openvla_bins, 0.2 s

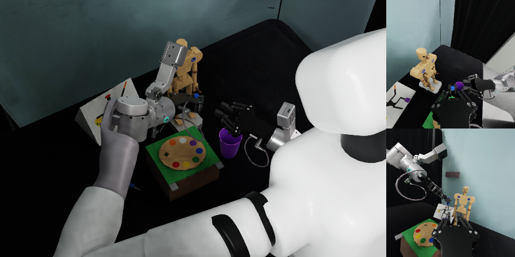R 72 -47 1187, -86 -48 14, 50 -78 38, 17. L 10 -73 1164, 51 -21 83, 84 32 -44, 11. Camera 1118, 1 -62 -79

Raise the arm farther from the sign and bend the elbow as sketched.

136 112 152 122 140 140 61 130 122 132 162 100 147 2
